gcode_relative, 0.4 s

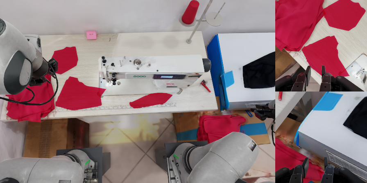R 232 -693 53, 40 19 -89, 47 -88 2, 36. L 369 338 258, 7 8 -99, 71 -70 0, 26. Camera 79 2 926, 31 -5 -95, -6 -100 4

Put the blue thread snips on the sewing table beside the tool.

T1 G91 G1 X-25.0 Y-49.1 Z-17.1 A-0.2 B0.2 C-0.8 S36.5
T2 G91 G1 X0.0 Y0.0 Z0.0 A0.0 B0.0 C0.0 S26.4
